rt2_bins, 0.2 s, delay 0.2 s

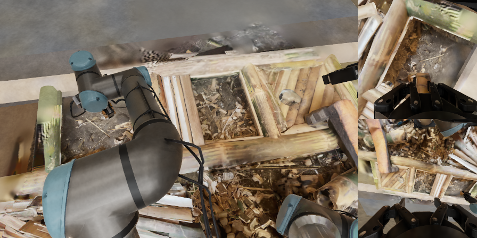R 372 -272 592, 48 -2 -88, 3 100 -1, 88. L 750 331 194, -1 0 -100, 97 26 -1, 33. Camera 169 238 1041, 45 -18 -87, -37 -93 0

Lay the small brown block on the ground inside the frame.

0 128 128 128 128 128 128 0 121 163 114 127 128 133 255
